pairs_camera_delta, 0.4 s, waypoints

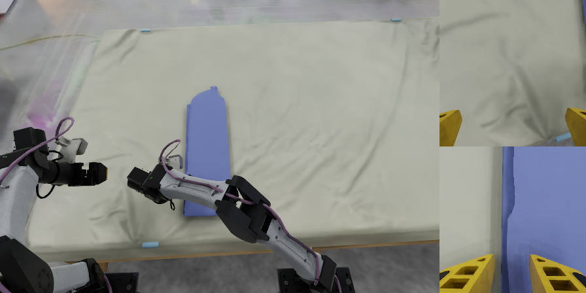R -120 125 914, 23 -2 97, 95 -20 -23, 31. L -386 85 796, 26 15 95, 96 -7 -25, 94. Camera 871, -1 -55 -83

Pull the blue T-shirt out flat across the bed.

R: position x=+2 y=+3 z=+10 rotation rx=+0.3 ry=-1.1 rz=+0.7 grip=-31 | L: position x=+0 y=+0 z=+0 rotation rx=+0.1 ry=+0.1 rz=+0.0 grip=+1
